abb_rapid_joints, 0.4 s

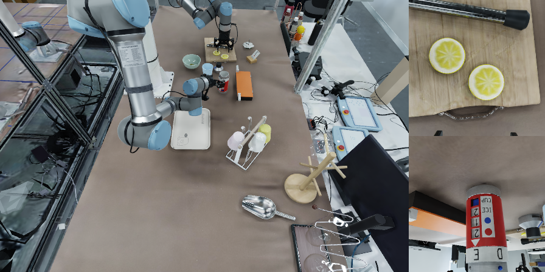R joints 23 -71 87 -3 83 -159, 441 -90 143, 49 76 -43, -84 54 1, 87. L joints -41 -115 -102 -90 -115 213, 473 279 100, 2 4 -100, 100 -3 2, 76. Camera 413 -1138 1000, -3 58 -81, 100 6 0
T_ROB_R: MoveAbsJ [23.4,-71.1,87.5,-3.5,83.1,-159.1], vmax, fine, tool0;
T_ROB_R: g_MoveTo 87.1;
T_ROB_L: MoveAbsJ [-41.2,-114.9,-102.0,-90.1,-115.1,213.3], vmax, fine, tool0;
T_ROB_L: g_MoveTo 75.8;

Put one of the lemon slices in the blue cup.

T_ROB_R: g_MoveTo 87.6;
T_ROB_L: MoveAbsJ [-46.3,-110.2,-100.5,-95.9,-120.7,206.2], vmax, fine, tool0;
T_ROB_L: g_MoveTo 76.5;
